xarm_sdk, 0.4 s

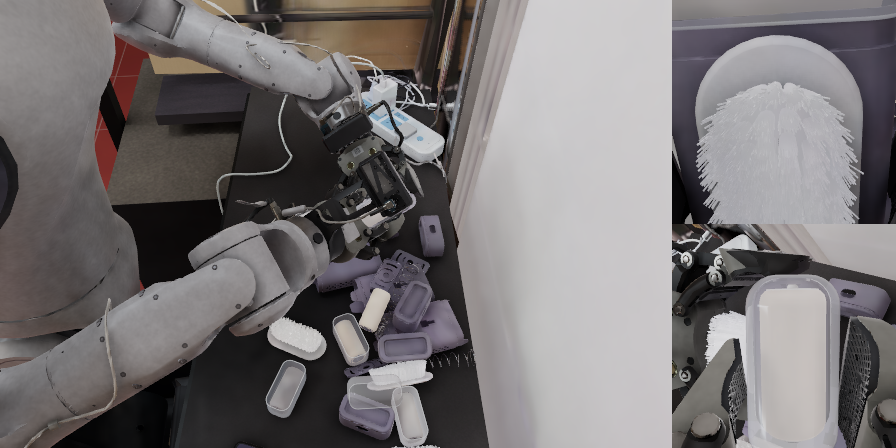R 415 23 224, 71 64 -30, 45 -74 -51, 41. L 433 61 171, 32 -91 -26, -85 -15 -50, 84. Camera 314 -449 753, 5 64 -76, 100 -8 0
right.set_servo_cartesian([415.2, 22.8, 224.4, -120.4, -53.7, -22.7])
right.set_gripper_position(289)
left.set_servo_cartesian([433.3, 61.0, 171.4, -117.0, -55.6, -138.0])
left.set_gripper_position(595)

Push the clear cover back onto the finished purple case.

right.set_servo_cartesian([414.3, 25.2, 220.5, -120.6, -53.3, -22.4])
right.set_gripper_position(0)
left.set_servo_cartesian([432.1, 58.8, 172.7, -116.3, -55.9, -139.1])
left.set_gripper_position(316)
